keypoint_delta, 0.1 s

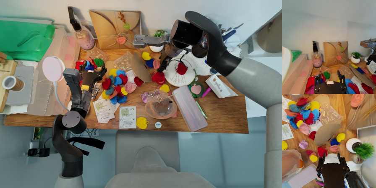R 83 685 295, -20 98 4, 20 0 98, 54. L -201 635 267, 12 29 95, 99 0 -12, 71. Camera 756, -1 98 22, 100 1 0

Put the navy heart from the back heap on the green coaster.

R483506511506500504504500495
